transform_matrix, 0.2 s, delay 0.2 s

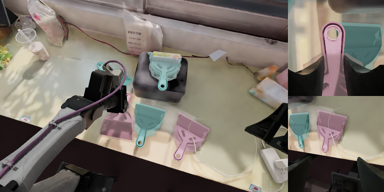R 282 -276 252, 50 31 -80, -8 -91 -40, 81. L 316 162 94, 59 -21 -78, 4 -96 29, 30. Camera 101 14 702, 41 12 -90, 28 -96 0
right matrix: 0.861 -0.075 0.503 0.282 -0.263 -0.912 0.314 -0.276 0.436 -0.403 -0.805 0.252; gripper: 0.081
left matrix: 0.807 0.045 0.589 0.316 0.207 -0.955 -0.211 0.162 0.554 0.292 -0.780 0.094; gripper: 0.030

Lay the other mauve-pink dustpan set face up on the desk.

right matrix: 0.874 -0.061 0.483 0.277 -0.215 -0.938 0.271 -0.289 0.437 -0.340 -0.833 0.250; gripper: 0.082
left matrix: 0.785 0.012 0.620 0.306 0.033 -0.999 -0.023 0.193 0.619 0.039 -0.784 0.041; gripper: 0.000
